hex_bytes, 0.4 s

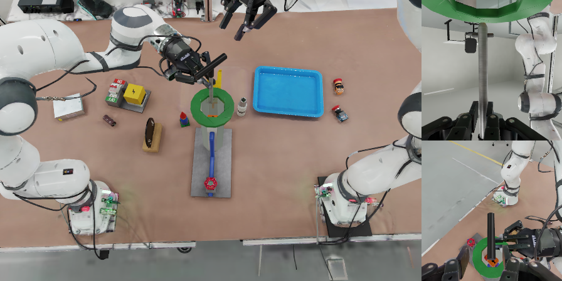R 41 478 472, -47 77 -43, -67 0 74, 44. L -14 637 435, 67 1 -75, 75 2 67, 12. Camera 1120, -2 93 37, 100 2 0

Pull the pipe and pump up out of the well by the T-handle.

80080080080080080075D8097FC8038047FB7F8FF0
